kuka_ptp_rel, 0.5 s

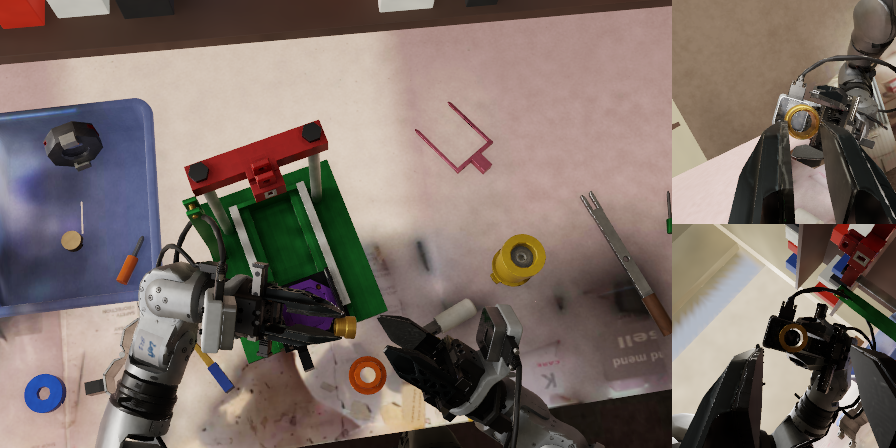R joints -3 -59 46 -38 96 -22 37, 194 -40 174, 49 75 45, 66 2 -75, 47. L joints -34 38 -17 -1 -52 -13 -79, 210 17 189, -31 -90 29, -90 19 -40, 17. Camera 107 22 899, 27 -3 -96, -9 -100 0

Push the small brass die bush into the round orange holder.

R: PTP_REL {A1 0.48, A2 1.13, A3 -1.09, A4 0.13, A5 -0.25, A6 0.88, A7 -0.60}
R: GRIP(46.7)
L: PTP_REL {A1 -0.26, A2 0.79, A3 -1.24, A4 0.19, A5 -0.87, A6 -1.06, A7 0.56}
L: GRIP(0.0)
